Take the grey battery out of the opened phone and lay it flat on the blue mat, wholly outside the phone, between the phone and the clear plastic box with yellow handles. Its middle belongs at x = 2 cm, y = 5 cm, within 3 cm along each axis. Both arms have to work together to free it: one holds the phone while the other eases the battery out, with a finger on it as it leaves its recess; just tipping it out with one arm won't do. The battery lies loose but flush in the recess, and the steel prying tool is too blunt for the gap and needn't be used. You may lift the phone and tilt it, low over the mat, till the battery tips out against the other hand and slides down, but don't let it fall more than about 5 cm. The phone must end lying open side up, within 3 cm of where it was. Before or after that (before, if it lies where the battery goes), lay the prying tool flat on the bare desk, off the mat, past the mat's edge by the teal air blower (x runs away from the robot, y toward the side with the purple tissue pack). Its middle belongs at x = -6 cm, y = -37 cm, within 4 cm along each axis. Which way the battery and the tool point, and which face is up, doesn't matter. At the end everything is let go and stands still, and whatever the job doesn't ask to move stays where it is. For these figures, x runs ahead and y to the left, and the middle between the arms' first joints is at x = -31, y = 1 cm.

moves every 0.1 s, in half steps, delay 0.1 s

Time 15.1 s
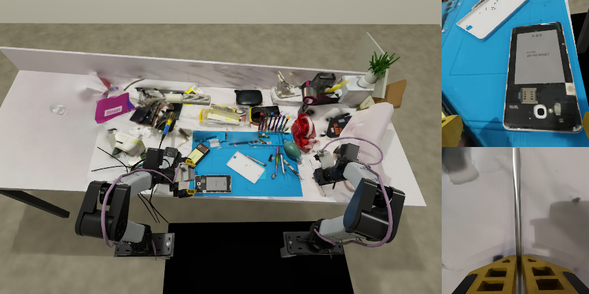C562 R604738340488595528597506522004 L477727334582555516509516402095

R523494500503500488498 L507494492498504494500
R523494500503500488498 L507494492498504494500
R521494501504500489498 L507494492498504494500
R516494501503500490498 L505496494498504494500
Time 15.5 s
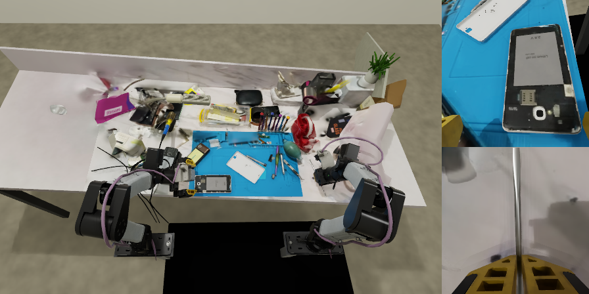C562 R605738340489595528597504522004 L477727334582554516508516402095

R513494500502500493498 L505496494
R511494502502500493498 L505496494
R511492502502500493498 L506496495
R511492502502502493498 L506496495
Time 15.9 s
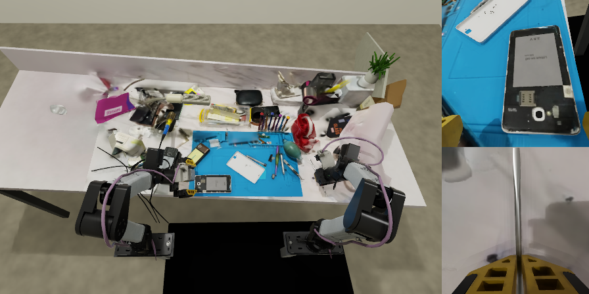C562 R606738340490595528597503523004 L477727333583554515508516402095

R510494500502502493498 L505496496
R510494500 L504496495
R510494500 L505496496
R508494501 L505496496
R508494501 L505496496
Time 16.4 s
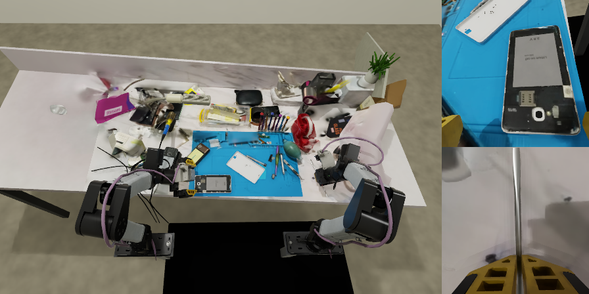C562 R606738340491595528597502523004 L477727333583554515508516402095

R507494500 L505496496
R506494501 L505496496
R506494501 L505496496
R506494501 L503496498
